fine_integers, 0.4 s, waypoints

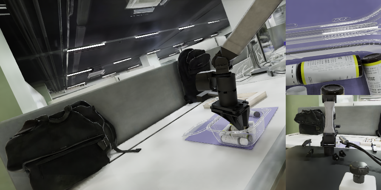R 338 92 32, 25 -6 -97, -14 -99 2, 19. Camera 70 577 300, 86 -51 -6, -49 -79 -38
33826,9227,3239,30685,-2036,4021,1934

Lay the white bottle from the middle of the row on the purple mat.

37020,5959,12295,30461,-3524,4471,0
